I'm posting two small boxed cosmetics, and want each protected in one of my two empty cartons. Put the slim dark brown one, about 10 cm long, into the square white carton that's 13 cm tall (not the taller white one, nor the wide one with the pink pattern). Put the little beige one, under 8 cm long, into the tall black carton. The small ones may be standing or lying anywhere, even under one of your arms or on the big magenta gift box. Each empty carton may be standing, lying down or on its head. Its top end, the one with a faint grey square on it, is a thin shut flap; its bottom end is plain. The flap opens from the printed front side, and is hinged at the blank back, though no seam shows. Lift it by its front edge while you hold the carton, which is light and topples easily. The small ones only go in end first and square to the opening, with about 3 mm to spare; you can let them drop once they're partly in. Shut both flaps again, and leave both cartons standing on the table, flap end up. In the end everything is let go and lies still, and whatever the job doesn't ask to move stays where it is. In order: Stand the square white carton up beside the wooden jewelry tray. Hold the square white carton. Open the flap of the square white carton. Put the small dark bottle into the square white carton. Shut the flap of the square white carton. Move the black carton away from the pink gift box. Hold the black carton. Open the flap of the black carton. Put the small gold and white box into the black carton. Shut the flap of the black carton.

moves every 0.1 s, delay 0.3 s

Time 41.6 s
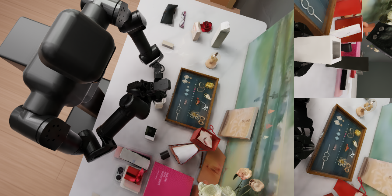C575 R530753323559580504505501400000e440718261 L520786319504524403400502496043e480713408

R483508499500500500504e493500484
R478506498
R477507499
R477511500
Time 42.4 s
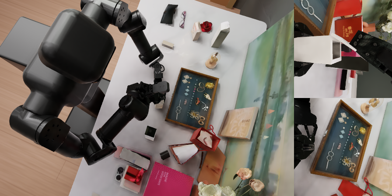C575 R523762322559581503504500400000e438718257 L520786319504524403400502496043e480713408

R499506499
R501502499
hold
R487481498
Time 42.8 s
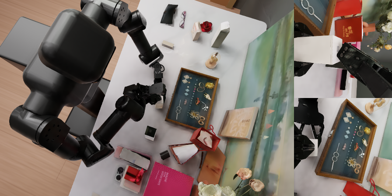C575 R520766322559581503504501400000e436718255 L520786319504524403400502496043e480713408

R475461497
R483470501
R495490501
hold
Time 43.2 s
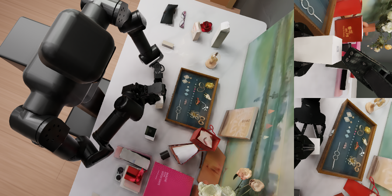C575 R515758321559581502504500400000e435718254 L520786319504524403400502496043e480713408

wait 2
L500500500500500500523
L500500500500500500523
L500500500500500500521
L500500500500500500507
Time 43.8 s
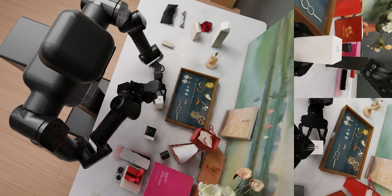C575 R514756322559581503504500400000e433718254 L520786319504524403400502496044e480713408

hold
hold
hold
hold
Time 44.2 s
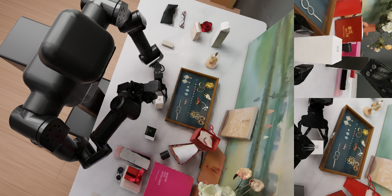C575 R514756322559581503504500400000e433718254 L520786319504524403400502496064e480713409

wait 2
L499496515
L499493529
L498492538
L498488535501498500500
L499485534502496501500
L499487528502497501500
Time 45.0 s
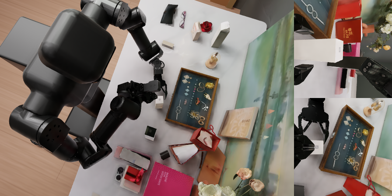C575 R514756322559581503504500400000e433718254 L520784328505524403400502496064e479710415

L500480524503492502500
L503470523505486503500
L500464523506486504500
L499463521506486504500
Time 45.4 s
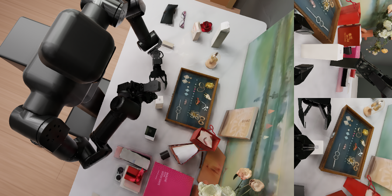C575 R514756322559581503504500400000e433718254 L522778340513527405401501486064e479699427

L499464521507486504500
L499465521507486505500
L498465520506486505500e529442511
L498465520506486505500e537442501
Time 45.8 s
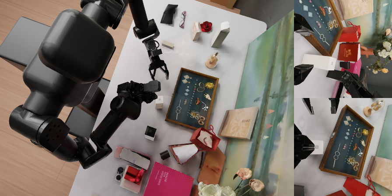C575 R514756322559581503504500400000e433718254 L525764350534538414407499463064e483678441

L498465519506486505500
L500466520507485505500
L500466520507485505500e544450475
L499466521506485505500e541453470
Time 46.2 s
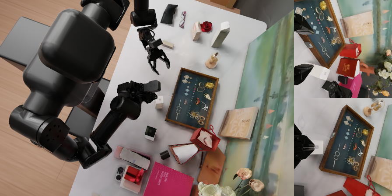C575 R514756322559581503504500400000e433718254 L527749360551548428419498442064e496655442

L496482509504493504500
L495496502
L498500501
hold
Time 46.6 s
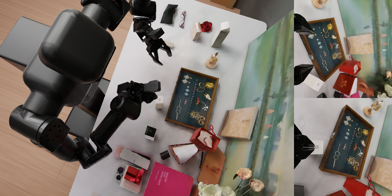C575 R514756322559581503504500400000e433718254 L528737367561556443432500427064e509639435

hold
hold
hold
R492496488501494498514
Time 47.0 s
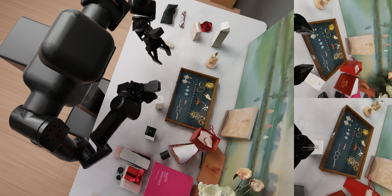C575 R514756322559581503504500400000e432717251 L528737367560556443431500427064e510637434

R484491477502488496509
R485490473501489495506
R486488474502490495509
R484487473502488495509
R486489473501490495506
R486489473501489494510e475474463
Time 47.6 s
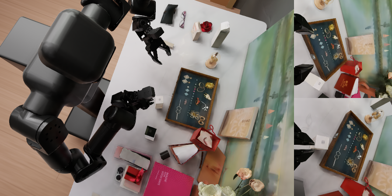C575 R506752312562577518523504403013e425711235 L528737367560556443431500427064e510637434

R484488472502487494509
R485491473501490496506
R487493472501489496511
R487494470502486494509
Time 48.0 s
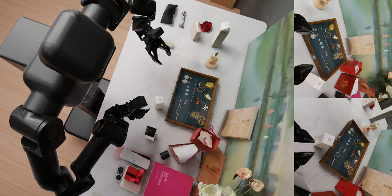C575 R500748303563572531539505408024e417701221 L528737367560556443431500427064e510637434

R491497474500491496506
R491502475500490497510
R492502472503485495509
R495512461501484495515
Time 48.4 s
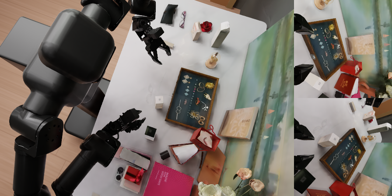C575 R495746292561567541553504415033e407685208 L528737367560556443431500427064e510637434

R499517463501483495510
R505522466501484496515
R509524468501486496510
R509518478500491497506
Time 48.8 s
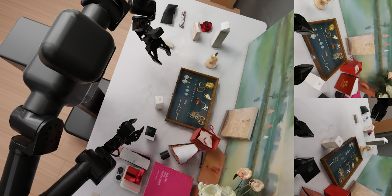C575 R493748282553560560573504432049e402675204 L528737367560556443431500427064e510637434

R510519480500491497510
R512519482502488497509
R513522479501490497506
R509513488500495498500e507516507
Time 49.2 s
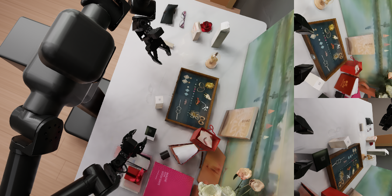C575 R495755273544556570584501446061e404677205 L528737367560556443431500427064e510637434

R507510491500496499509e506514507
R506510491501494498508
R506511490500495498506
R506508492500496498500
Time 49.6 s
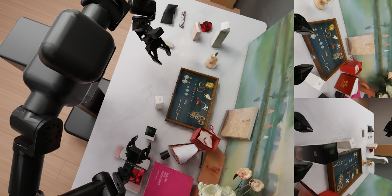C575 R499762267537555575590500456069e408684207 L528737367560556443431500427064e510637434

R506506494500496499500
R505506494500497499500
R505504495500497499500
R503505496500497499500
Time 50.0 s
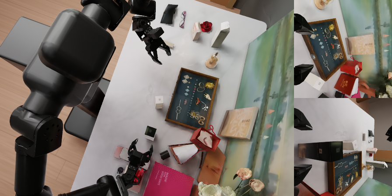C575 R500766263533554578592499462074e412688209 L528737367560556443431500427064e510637434

R504504496500497499500
R503504497
R503502498
hold
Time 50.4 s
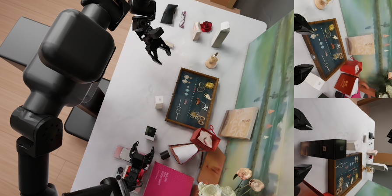C575 R501767261530553579594498466074e414690211 L528737367560556443431500427064e510637434

hold
hold
hold
hold
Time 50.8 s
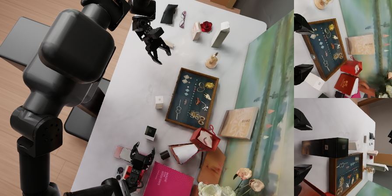C575 R502768261530553579594497466074e413689210 L528737367560556443431500427064e510637434

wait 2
R493493494500508500500
R486486487500516500500
R478485483501519502500
R477485486501518502500
R477485486500518502500
R478484485500519502500
R478485486501518502500
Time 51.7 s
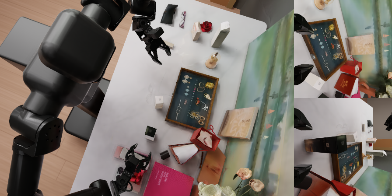C575 R496761254552552567580497440074e402678206 L528737367560556443431500427064e510637434

R478485487501518502500
R477486486500519502500
R477485486500518502500
R477486487501518502500
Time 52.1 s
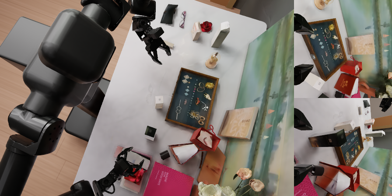C575 R490754248567553552563498422074e395665203 L528737367560556443431500427064e510637434

R478485487501519502500
R478486487501519503500
R478486486501518503500
R478485486501519502500
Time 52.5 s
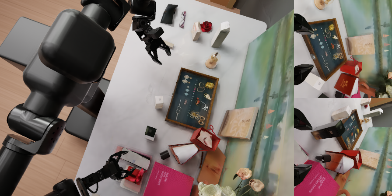C575 R482748241579553532538498408074e392652202 L528737367560556443431500427064e510637434

R478485486501519502500
R478486487501519502500
R479486486501519502500
R486492493501510502500
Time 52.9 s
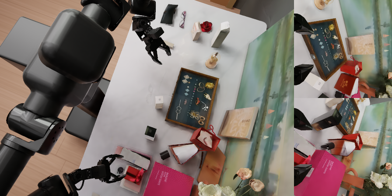C575 R475741234584554509511499401074e391642202 L528737367560556443431500427064e510637434

R494499499e505496499
Re505500498
hold
R499501499
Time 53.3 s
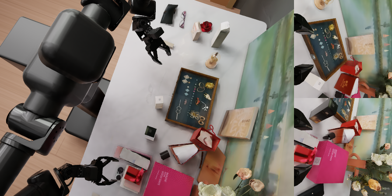C575 R470737231583555496495500400074e391638202 L528737367560556443431500427064e510637434

hold
hold
hold
hold
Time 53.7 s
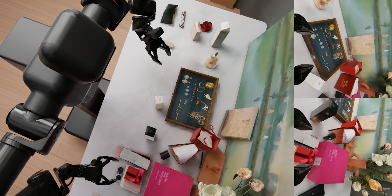C575 R469737231583556496495500400074e392638202 L528737367560556443431500427064e510637434

hold
L503499485499499504500
L506497471499499508500
L508492461498500509500
L505493472499500506500
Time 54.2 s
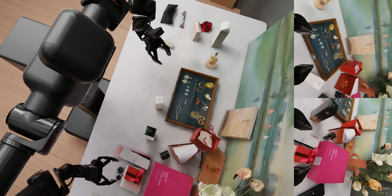C575 R469737231583556496495500400074e392638202 L528738366560558445433498426064e511637433

L505493472499500505500
L507496468499499508500
L508492460498500509500
L505493471498501506500
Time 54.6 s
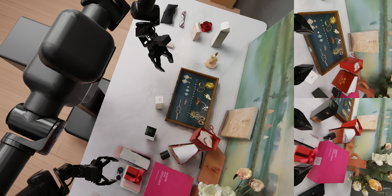C575 R469737231583556496495500400074e392638202 L531736353553565446435489424064e515634429

L504493471498501505500
L505497469500499508500
L506492460499500509500
L504493471499500505500e506504494
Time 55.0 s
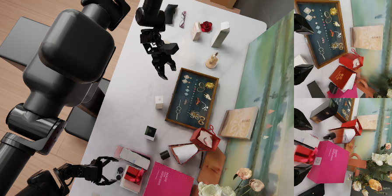C575 R469737231583556496495500400074e392638202 L533735343547570446438482424064e518633426

L501495471500500505500e509507490
L500499468501498509500
L501496461501499508500
L497499462503499508505
